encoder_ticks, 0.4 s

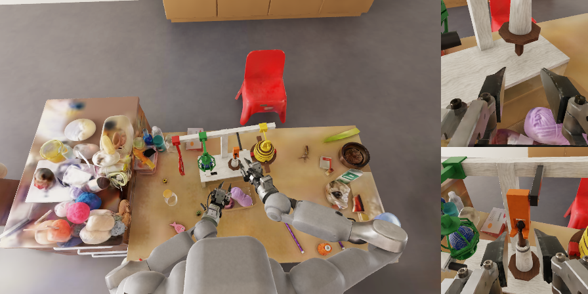R joints -13 26 -48 126 75 -8 40, 522 -101 355, 84 36 -41, 40 -92 0, 29. L joints 52 -60 31 -109 -33 15 -39, 467 -29 208, 85 -35 -39, -38 -92 -1, 35. Camera 32 10 1451, 46 -1 -89, -4 -100 -1
1899,2342,1508,3477,2898,1961,2506,29,2637,1363,2397,811,1674,2215,1604,35

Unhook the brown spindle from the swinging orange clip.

1899,2342,1508,3477,2898,1961,2506,30,2597,1310,2399,928,1685,2155,1648,36
